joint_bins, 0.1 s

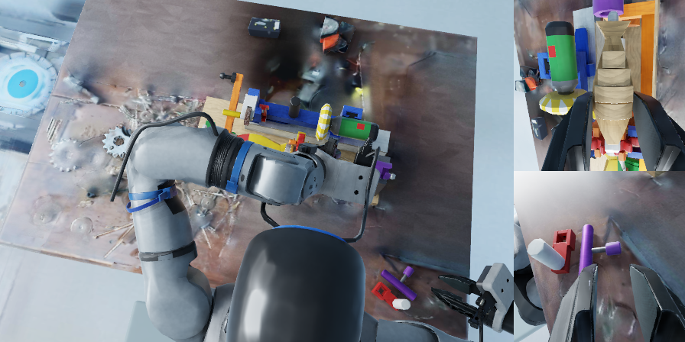R joints 6 -94 63 11 81 -53 64, 121 -248 47, 32 80 -50, 85 -47 -22, 23. L joints -119 43 -73 -25 -95 77 8, 252 -27 175, 46 -36 -82, -86 7 -51, 27. Camera -1 41 859, 31 6 -95, 19 -98 0

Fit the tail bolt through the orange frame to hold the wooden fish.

129 128 129 127 127 128 127 73 127 127 127 129 128 129 128 42
